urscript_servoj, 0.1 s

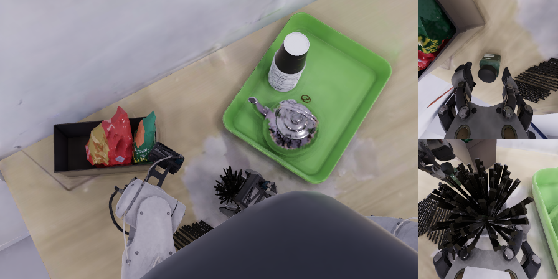R joints -98 -47 39 -97 -54 20 -14, 283 -124 48, 79 42 -45, 42 -90 -10, 94. L joints 77 -99 -60 -84 110 -29 -77, 362 54 52, 25 5 -97, -83 -50 -24, 62. Camera 183 -3 1096, 21 -12 -97, -50 -86 0
servoj([-1.7051, -0.8174, 0.6873, -1.6982, -0.9397, 0.3425, -0.2475]) # right
rq_move(57) # right
servoj([1.3461, -1.7195, -1.0557, -1.4647, 1.9199, -0.5031, -1.3491]) # left
rq_move(124) # left

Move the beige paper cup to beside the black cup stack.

servoj([-1.7048, -0.8171, 0.6849, -1.6992, -0.9396, 0.3426, -0.2450]) # right
rq_move(70) # right
servoj([1.3459, -1.7196, -1.0552, -1.4643, 1.9208, -0.5027, -1.3511]) # left
rq_move(136) # left
